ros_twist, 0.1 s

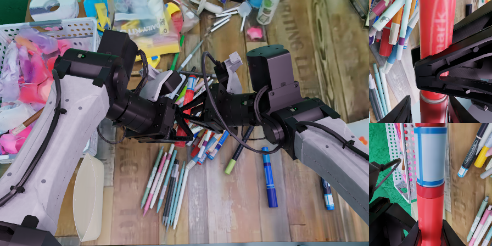R 360 -26 157, 26 83 -50, -15 -48 -87, 16. L 319 -8 153, -26 -66 -71, -23 -67 71, 34. Camera 157 8 723, 31 -5 -95, -15 -99 0

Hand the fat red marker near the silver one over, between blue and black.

right_twist: {linear: {x: -0.001, y: 0.004, z: -0.004}, angular: {x: 0.00, y: 0.00, z: 0.00}}
right_gripper: {position: 0.000}
left_twist: {linear: {x: 0.011, y: 0.010, z: 0.015}, angular: {x: -0.02, y: -0.03, z: 0.01}}
left_gripper: {position: 0.036}
